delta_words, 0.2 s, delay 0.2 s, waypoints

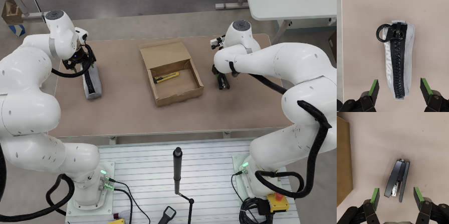R 260 1059 733, -2 100 6, 90 0 43, 65. L -430 1011 728, 1 100 0, 94 -1 33, 81. Camera 1138, -1 90 43, 100 2 0

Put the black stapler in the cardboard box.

R right 6 down 17 away 1 tipnear 3 cw 12 tipright 1 open 1 L right 0 tipaway 0
